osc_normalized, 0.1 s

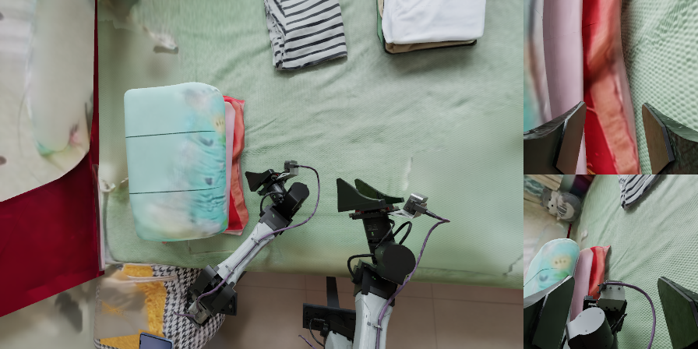R 466 -263 228, 97 21 -11, 2 -55 -83, 86. L 493 42 72, 76 59 -26, -2 -39 -92, 59. Camera 461 -193 855, 4 26 -97, 1 -97 -26

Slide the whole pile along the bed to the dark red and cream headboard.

[0.000, 0.000, 0.000, 0.000, 0.000, 0.000, -0.99, 0.000, 0.000, 0.000, 0.000, 0.000, 0.000, -0.33]
